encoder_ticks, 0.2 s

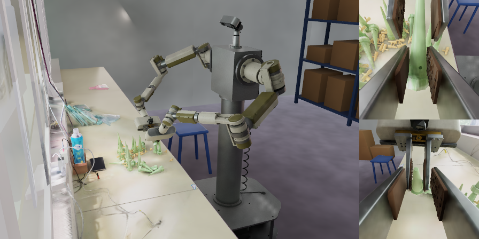R joints -30 57 -75 -14 -42 69, 480 -26 154, 1 98 -20, 100 -1 3, 28. L joints 22 62 -87 -107 39 49, 479 4 130, 0 -77 -64, -100 0 0, 18. Camera 941 1679 888, -32 -88 -34, -94 34 0
1709,2697,1193,1889,1567,2829,28,2296,2757,1053,828,2486,2604,18

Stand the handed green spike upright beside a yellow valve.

1710,2695,1189,1883,1572,2833,4,2296,2757,1053,828,2486,2603,12
